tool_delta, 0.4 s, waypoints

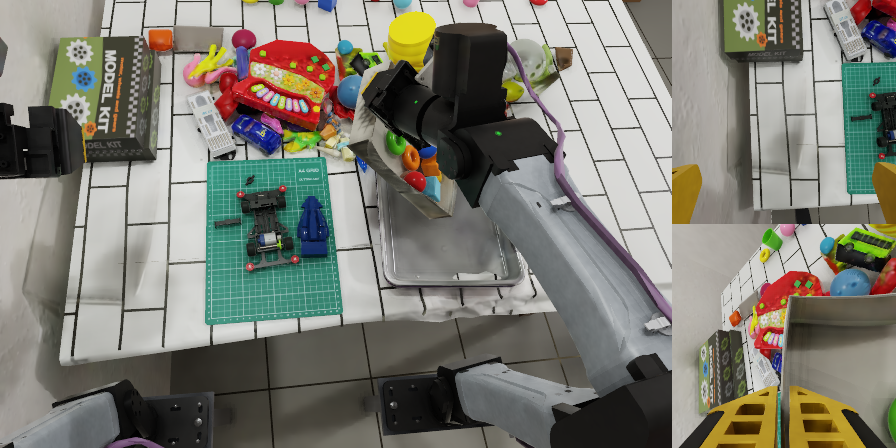R 92 458 394, -40 55 73, 72 69 -13, 2. L -296 390 241, -5 88 47, 100 1 9, 93. Camera 695, 7 92 39, 100 -8 0

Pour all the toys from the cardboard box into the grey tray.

R573495480520534537499 L500500500
